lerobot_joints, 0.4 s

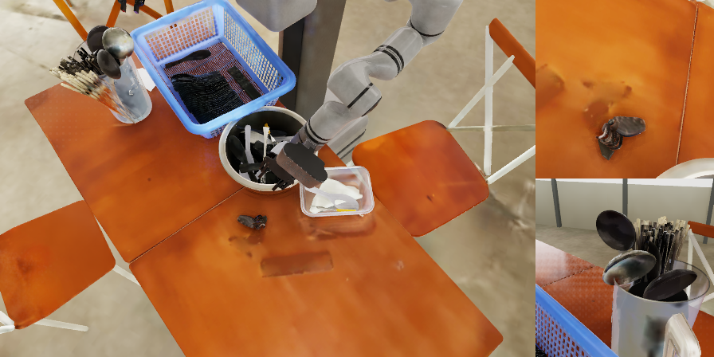R joints -24 65 -94 -115 -60 -35 112, 324 -243 214, 66 56 -50, 65 -76 1, 31. L joints -11 -52 104 77 76 61 173, 368 413 144, 37 -25 -90, 16 -93 32, 38. Camera 629 697 916, -30 -33 -89, -75 66 0
{"right_j1.pos": -24.4, "right_j2.pos": 64.8, "right_j3.pos": -94.0, "right_j4.pos": -115.1, "right_j5.pos": -60.4, "right_j6.pos": -34.8, "right_j7.pos": 111.7, "right_grip.pos": 47, "left_j1.pos": -10.6, "left_j2.pos": -52.3, "left_j3.pos": 104.0, "left_j4.pos": 76.6, "left_j5.pos": 76.2, "left_j6.pos": 60.9, "left_j7.pos": 172.7, "left_grip.pos": 58}

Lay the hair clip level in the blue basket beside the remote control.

{"right_j1.pos": -24.4, "right_j2.pos": 64.8, "right_j3.pos": -94.0, "right_j4.pos": -115.1, "right_j5.pos": -60.4, "right_j6.pos": -34.8, "right_j7.pos": 111.7, "right_grip.pos": 49, "left_j1.pos": -10.1, "left_j2.pos": -55.1, "left_j3.pos": 102.8, "left_j4.pos": 71.0, "left_j5.pos": 76.1, "left_j6.pos": 62.2, "left_j7.pos": 177.6, "left_grip.pos": 55}
